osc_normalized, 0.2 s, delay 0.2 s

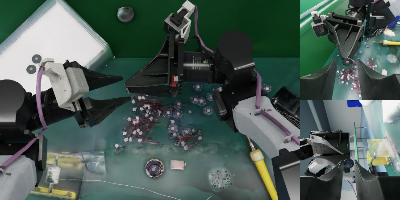R 432 74 164, 6 100 -1, -5 -1 -100, 19. L 417 97 177, 35 -94 -1, -93 -35 2, 38. Camera 166 51 945, 29 -1 -96, -1 -100 1

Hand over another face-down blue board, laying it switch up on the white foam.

[0.001, -0.002, 0.002, -0.007, -0.002, 0.001, 0.85, -0.001, 0.003, 0.003, 0.000, 0.000, 0.000, 0.12]
